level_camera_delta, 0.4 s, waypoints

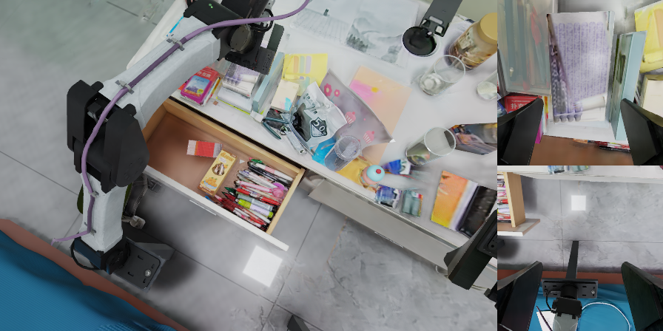R 322 459 -31, 19 89 41, 89 1 -45, 87. L -9 652 426, 19 85 49, 92 2 -39, 86. Camera 1028, 0 97 25, 100 0 0

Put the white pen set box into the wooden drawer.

R500500500 L499498504496501500501
